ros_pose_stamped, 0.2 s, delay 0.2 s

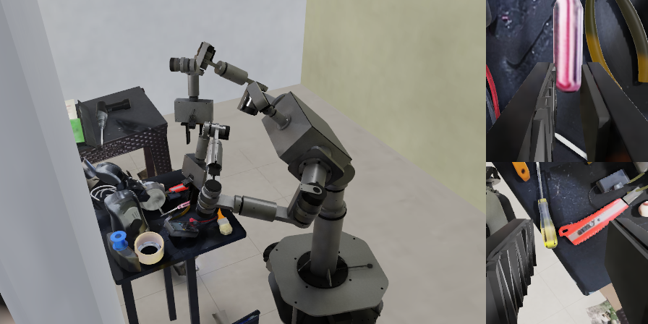R 605 -54 244, 6 18 -98, 96 -29 0, 40. L 643 102 79, 24 11 -96, 42 -91 0, 13. Base. Camera 737 1565 1246, -16 -81 -56, -98 20 0
right_pose: {position: {x: 0.6055, y: -0.0541, z: 0.2442}, orientation: {x: -0.800, y: -0.592, z: -0.075, w: 0.055}}
right_gripper: {position: 0.0400}
left_pose: {position: {x: 0.6434, y: 0.1021, z: 0.0787}, orientation: {x: -0.968, y: -0.211, z: -0.132, w: 0.030}}
left_gripper: {position: 0.0134}
base: {forward: 0.0000, left: 0.0000, turn_left: 0.000}

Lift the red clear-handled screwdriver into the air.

right_pose: {position: {x: 0.6057, y: -0.0543, z: 0.2444}, orientation: {x: -0.801, y: -0.591, z: -0.076, w: 0.055}}
right_gripper: {position: 0.0396}
left_pose: {position: {x: 0.6355, y: 0.0941, z: 0.1218}, orientation: {x: -0.988, y: -0.080, z: -0.133, w: 0.013}}
left_gripper: {position: 0.0000}
